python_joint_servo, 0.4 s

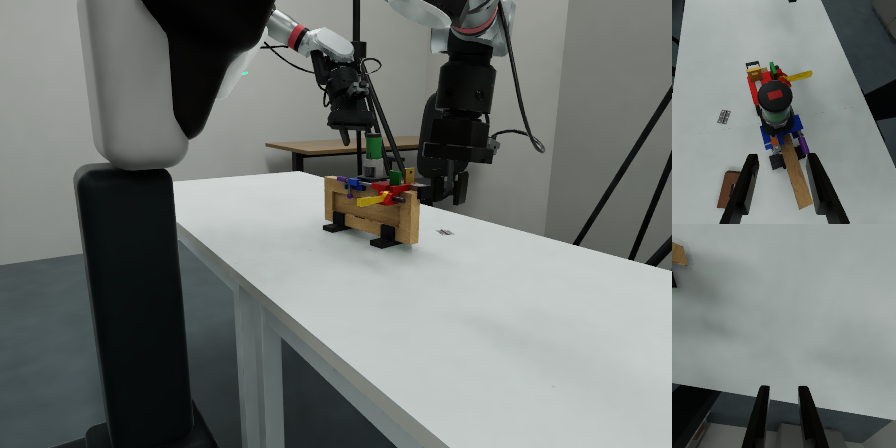R joints -39 -74 30 -111 -73 86 -59, 279 -313 171, 5 3 -100, 24 -97 -2, 30. L joints -97 68 -95 -84 -40 -50 -6, 377 115 229, -19 -75 -64, -98 17 10, 47. Camera -296 -916 328, 49 83 -25, 86 -51 0
right.servo_j([-0.686, -1.288, 0.525, -1.932, -1.270, 1.503, -1.038])
right.gripper.move(0.030)
left.servo_j([-1.692, 1.195, -1.655, -1.470, -0.696, -0.867, -0.105])
left.gripper.move(0.047)

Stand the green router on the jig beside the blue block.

left.servo_j([-1.863, 1.373, -1.918, -1.778, -0.931, -0.644, -0.695])
